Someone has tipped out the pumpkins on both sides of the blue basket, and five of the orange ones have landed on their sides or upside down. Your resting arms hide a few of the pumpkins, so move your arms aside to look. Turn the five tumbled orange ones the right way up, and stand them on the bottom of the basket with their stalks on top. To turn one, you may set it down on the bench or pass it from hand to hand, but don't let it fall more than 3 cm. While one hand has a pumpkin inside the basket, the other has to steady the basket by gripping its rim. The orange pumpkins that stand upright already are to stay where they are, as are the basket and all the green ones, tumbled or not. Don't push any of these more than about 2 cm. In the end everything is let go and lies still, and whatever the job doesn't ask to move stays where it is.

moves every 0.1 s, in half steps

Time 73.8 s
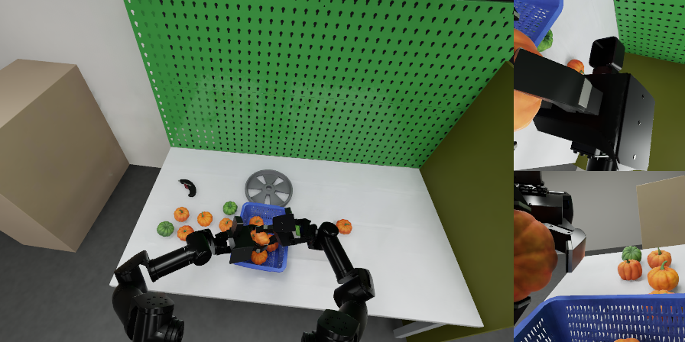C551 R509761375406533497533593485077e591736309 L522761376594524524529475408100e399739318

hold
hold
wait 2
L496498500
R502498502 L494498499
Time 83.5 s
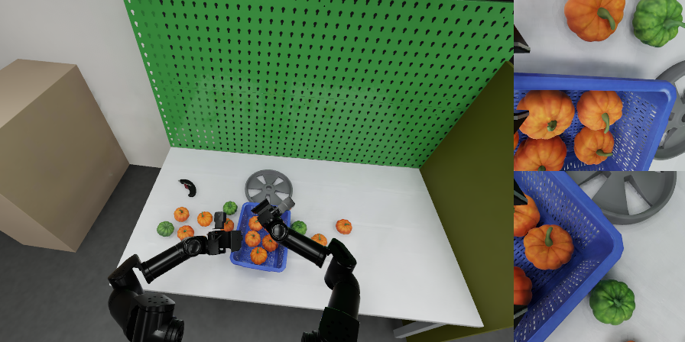C551 R533782406519591536560518422089e580725324 L486795390544579543590459484054e396739315

R586478429e603476455 L487478496500500500537
R597474420e610466446 L477462491500500500525
R603466421 L455436493502500500511
R605464423 L439420495
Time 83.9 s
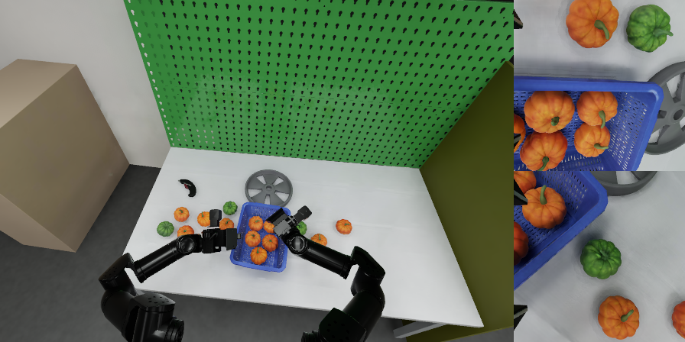C551 R550776389519591536560518422089e601720313 L480786389544579543589458484090e390733313

R596472428 L426416505
R588480429 L423420509
R564486448e552460449 L439438512
R546492464e536462467 L457456511
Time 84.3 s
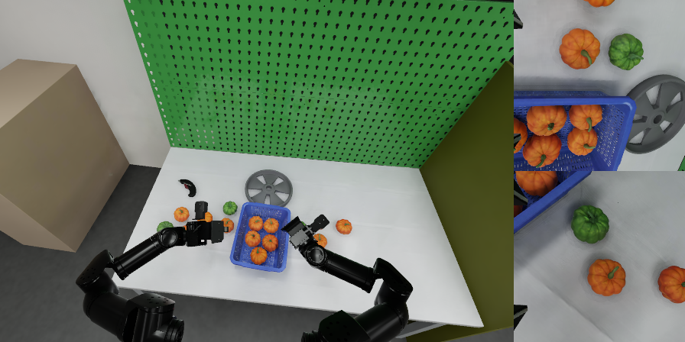C551 R564772377519592534559517421089e614714301 L467772390544579543590459484090e381723311

R525490487 L482480502
R510490499 L494492503
hold
hold
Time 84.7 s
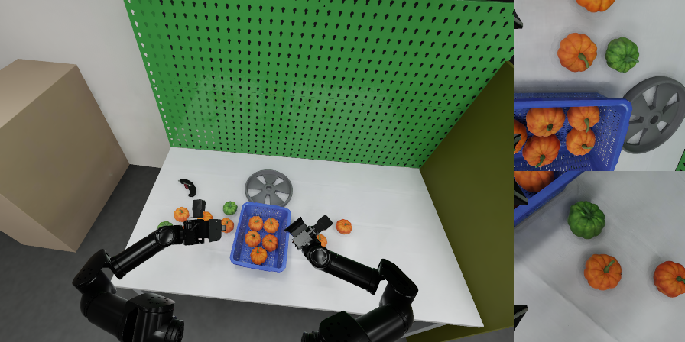C551 R566771376520592535559517421089e616711299 L466771390544579544590459484090e380721310

hold
hold
hold
hold
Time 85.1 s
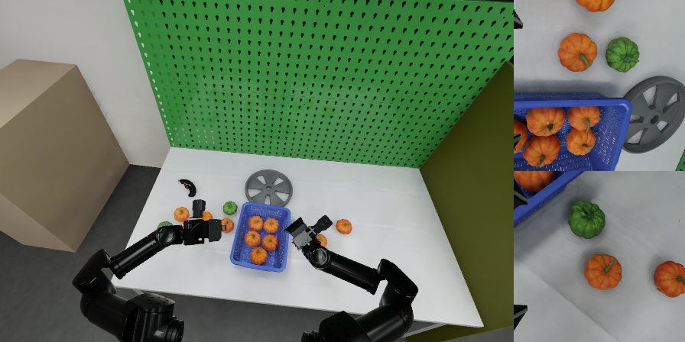C551 R566771376520592535559517421089e616711299 L466771390544579544590459484090e380721310

hold
hold
hold
hold
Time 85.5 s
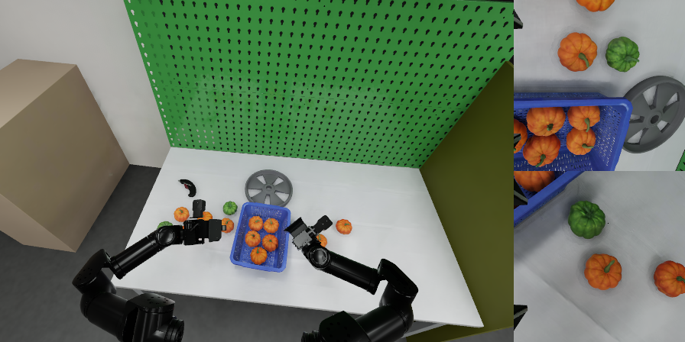C551 R566771376520592535559517421089e616711299 L466771390544579544590459484090e380721310

hold
hold
hold
hold
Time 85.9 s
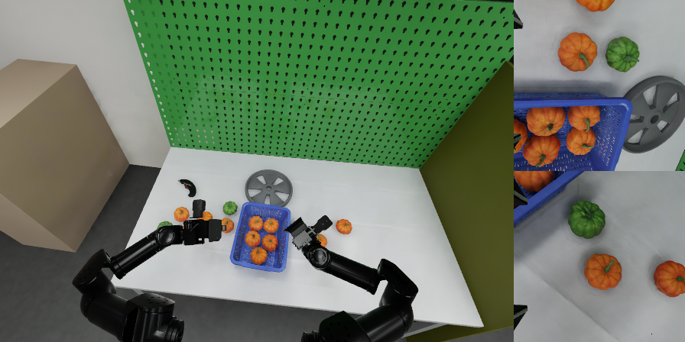C551 R566771376520592535559517421089e616711299 L466771390544579543590459483090e380721310

done
